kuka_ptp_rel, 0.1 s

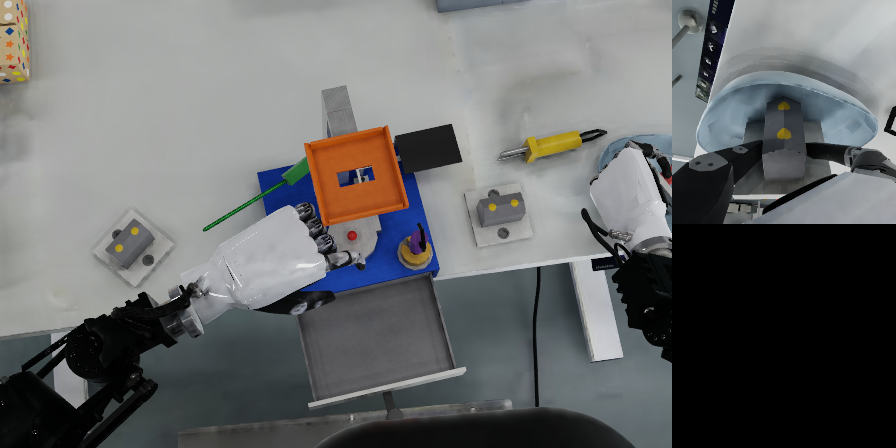R joints 52 -35 -17 71 -136 0 -39, 453 -357 46, 29 -46 -84, 85 52 0, 27, tips -15 120 192, -16 175 201, -26 128 150, -48 134 144, -69 139 137. L joints -28 29 -29 -83 126 26 -24, 332 14 175, -21 -75 -63, 44 -64 62, 45, tips 57 123 193, 60 189 202, 60 136 146, 80 139 136, 101 145 128. Camera 95 35 1181, 29 -1 -96, -5 -100 0

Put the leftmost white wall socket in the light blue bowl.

R: PTP_REL {A1 0.05, A2 -0.04, A3 0.04, A4 0.13, A5 0.12, A6 0.18, A7 -0.12}
R: GRIP(10.0)
L: GRIP(49.0)
